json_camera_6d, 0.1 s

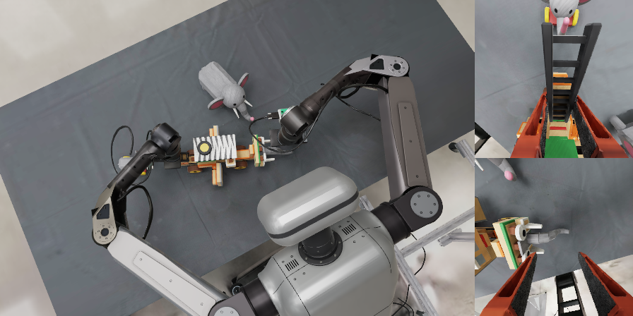R 150 -45 1145, 0 18 98, 100 -9 2, 62. L -204 -2 1192, -7 21 97, -9 -97 20, 31. Camera 1281, 0 -21 -98
{"right": {"position": [0.150, -0.045, 1.145], "rotation": [-0.093, -0.979, 0.181, 0.996, -0.091, 0.019], "gripper": 0.062}, "left": {"position": [-0.204, -0.002, 1.192], "rotation": [-0.993, 0.073, -0.091, -0.090, -0.975, 0.205], "gripper": 0.031}}

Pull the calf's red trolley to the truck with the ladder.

{"right": {"position": [0.151, -0.044, 1.145], "rotation": [-0.095, -0.979, 0.182, 0.995, -0.093, 0.019], "gripper": 0.062}, "left": {"position": [-0.215, 0.009, 1.193], "rotation": [-0.991, 0.073, -0.116, -0.099, -0.966, 0.240], "gripper": 0.026}}
